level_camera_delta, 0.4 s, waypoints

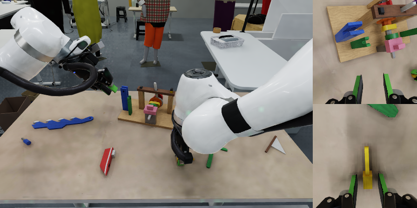R 97 539 385, 0 100 0, 10 0 -99, 36. L -170 376 577, 61 78 13, 77 -54 -33, 36. Camera 557, 1 61 80, 100 -2 0

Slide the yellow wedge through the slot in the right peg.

R500505500500500500464 L500500500500500500499
